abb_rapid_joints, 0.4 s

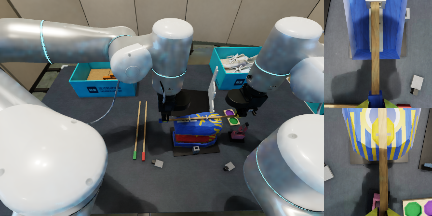R joints -93 114 3 135 -87 -1 20, 509 -313 197, -1 1 -100, 100 5 -1, 8. L joints 112 57 -10 131 77 10 -78, 494 18 200, -1 0 -100, -100 -4 1, 14. Camera 141 35 736, 61 -2 -79, -3 -100 0
T_ROB_R: MoveAbsJ [-93.0,113.7,3.4,135.0,-86.8,-0.9,19.6], vmax, fine, tool0;
T_ROB_R: g_MoveTo 7.7;
T_ROB_L: MoveAbsJ [111.6,57.3,-9.6,131.5,77.3,10.4,-77.7], vmax, fine, tool0;
T_ROB_L: g_MoveTo 13.7;

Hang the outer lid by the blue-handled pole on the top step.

T_ROB_R: MoveAbsJ [-94.5,101.3,5.2,124.3,-85.6,-1.9,25.4], vmax, fine, tool0;
T_ROB_R: g_MoveTo 0.0;
T_ROB_L: MoveAbsJ [112.2,54.8,-11.0,119.1,75.7,8.3,-65.1], vmax, fine, tool0;
T_ROB_L: g_MoveTo 0.0;
